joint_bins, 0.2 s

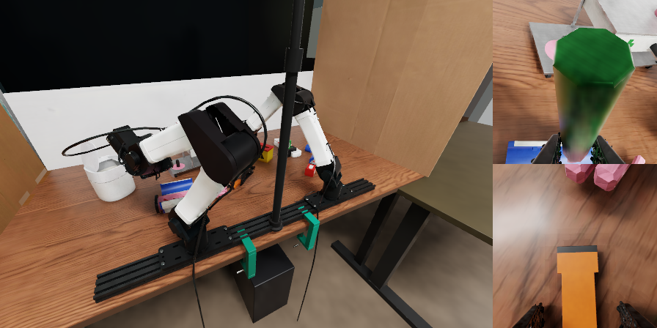R joints 29 122 74 -42 -36 -92, 272 12 14, -29 50 -81, 86 51 1, 43. L joints 33 56 28 -16 47 13, 278 287 177, 81 -33 -48, -19 -93 31, 15. Camera -386 284 528, 77 -37 -51, -43 -90 0

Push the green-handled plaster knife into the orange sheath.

128 128 129 127 129 130 13 128 128 128 128 128 128 0
